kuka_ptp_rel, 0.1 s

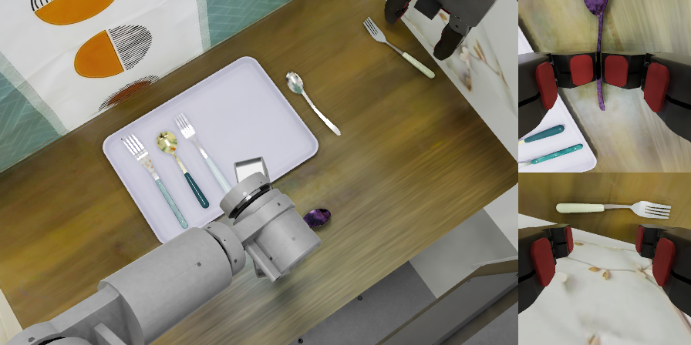R joints 25 103 57 56 -149 -64 59, 489 -464 55, 4 -14 -99, 97 24 0, 106. L joints -48 112 -158 89 34 55 27, 315 30 8, -4 -10 -99, -90 43 -1, 2. Camera 222 128 1032, 20 -14 -97, -56 -83 0

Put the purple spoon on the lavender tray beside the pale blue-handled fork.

R: GRIP(105.9)
L: PTP_REL {A1 -0.42, A2 -0.31, A3 -0.31, A4 0.06, A5 -0.33, A6 0.47, A7 0.07}
L: GRIP(0.0)
